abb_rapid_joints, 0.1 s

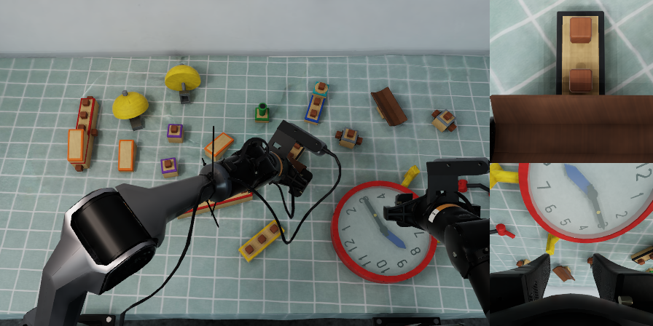R joints 3 55 -30 -7 38 7, 234 -297 138, 52 -3 -85, -2 100 -4, 46. L joints -52 121 -82 12 27 -25, 345 -74 34, 39 -27 -88, -58 -81 -1, 92. Camera -7 -3 852, 40 0 -92, 1 -100 0
T_ROB_R: MoveAbsJ [3.2,55.4,-30.1,-7.0,37.5,7.3], vmax, fine, tool0;
T_ROB_R: g_MoveTo 46.5;
T_ROB_L: MoveAbsJ [-51.7,121.2,-82.1,11.7,26.8,-24.7], vmax, fine, tool0;
T_ROB_L: g_MoveTo 91.5;

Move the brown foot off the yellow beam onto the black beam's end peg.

T_ROB_R: MoveAbsJ [2.5,54.5,-30.6,-6.8,37.2,6.5], vmax, fine, tool0;
T_ROB_R: g_MoveTo 47.8;
T_ROB_L: MoveAbsJ [-51.4,120.8,-81.9,11.3,25.9,-24.2], vmax, fine, tool0;
T_ROB_L: g_MoveTo 50.8;
